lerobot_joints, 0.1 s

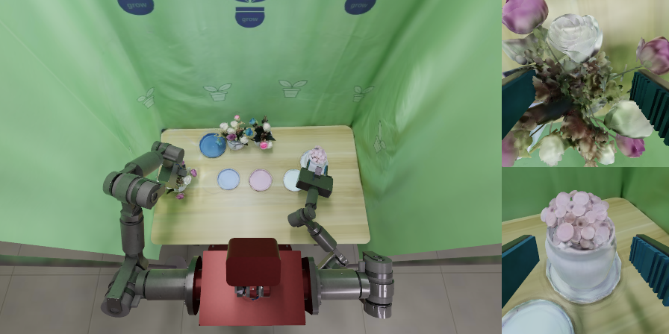R joints 112 -96 47 97 -42 -85 -123, 485 -303 130, 83 -29 -47, -33 -94 -1, 74. L joints -52 100 -105 95 2 47 81, 421 325 136, -1 0 -100, -98 18 1, 74. Camera 38 14 1246, 37 -1 -93, 0 -100 1
{"right_j1.pos": 112.4, "right_j2.pos": -95.5, "right_j3.pos": 46.5, "right_j4.pos": 96.6, "right_j5.pos": -42.3, "right_j6.pos": -85.0, "right_j7.pos": -123.0, "right_grip.pos": 100, "left_j1.pos": -52.0, "left_j2.pos": 100.1, "left_j3.pos": -105.1, "left_j4.pos": 94.5, "left_j5.pos": 2.1, "left_j6.pos": 47.0, "left_j7.pos": 80.7, "left_grip.pos": 100}

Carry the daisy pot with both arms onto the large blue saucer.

{"right_j1.pos": 112.4, "right_j2.pos": -95.5, "right_j3.pos": 46.5, "right_j4.pos": 96.6, "right_j5.pos": -42.3, "right_j6.pos": -85.0, "right_j7.pos": -123.0, "right_grip.pos": 99, "left_j1.pos": -56.4, "left_j2.pos": 101.1, "left_j3.pos": -106.6, "left_j4.pos": 95.4, "left_j5.pos": 0.4, "left_j6.pos": 49.6, "left_j7.pos": 80.3, "left_grip.pos": 100}
